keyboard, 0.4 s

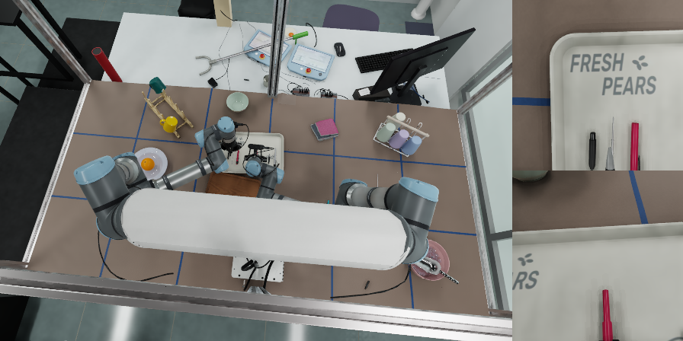R 10 1623 690, 6 82 57, 99 0 -10, 10. L -137 1561 695, 0 100 0, 100 0 -5, 9. Camera 1650, 0 94 35, 100 -1 0

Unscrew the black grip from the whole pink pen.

R> f2 x9 L> e1 x9
